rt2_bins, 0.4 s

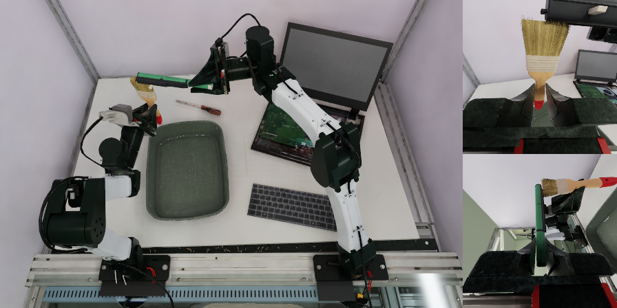R 380 114 361, -12 99 -4, -3 -5 -100, 18. L 411 263 241, 93 -24 28, -28 -95 10, 23. Camera -181 -3 958, 51 3 -86, 0 -100 -3

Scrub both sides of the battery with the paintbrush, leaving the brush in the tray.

0 119 112 130 130 104 113 255 128 128 81 126 176 126 255
